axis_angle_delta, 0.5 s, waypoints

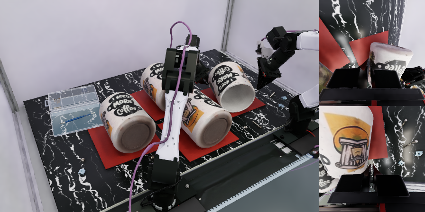R 212 -303 109, 46 12 -88, -28 -92 -27, 0. L 382 -152 89, 27 -63 -73, -20 -78 60, 0. Camera -424 576 752, 69 -41 -60, -52 -85 0

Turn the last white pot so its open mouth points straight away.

right position: 0.0 -0.1 0.0; rotation: -0.88 0.17 -0.44 0.3
left position: 0.0 0.0 0.6; rotation: 0.08 -0.95 -0.31 0.4
